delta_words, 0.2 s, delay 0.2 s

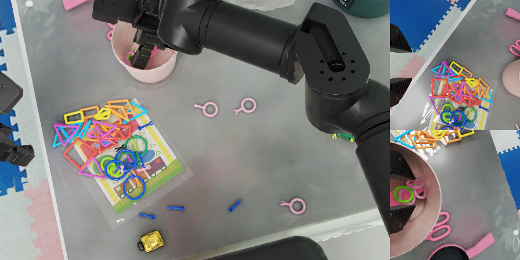R -122 1033 398, -32 95 2, 13 3 99, 41. L -330 916 173, 1 98 18, 76 11 -64, 41. Camera 1110, 0 98 21, 100 0 0

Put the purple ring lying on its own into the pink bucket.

R right 8 up 30 near 1 open 1 L right 0 tipaway 0 open 1
